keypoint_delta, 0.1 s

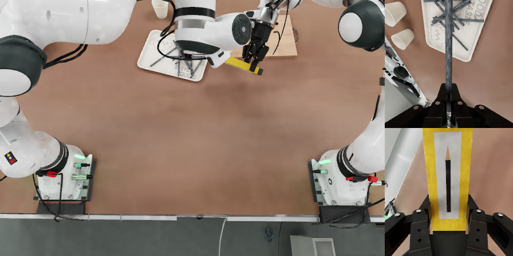R 219 915 602, -30 49 -82, -43 70 57, 45. L -48 753 599, -46 75 48, -17 46 -87, 7. Camera 1028, -1 94 35, 100 1 0

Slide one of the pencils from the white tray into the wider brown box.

R500500500483527523517472478 L516498499500493509501501496
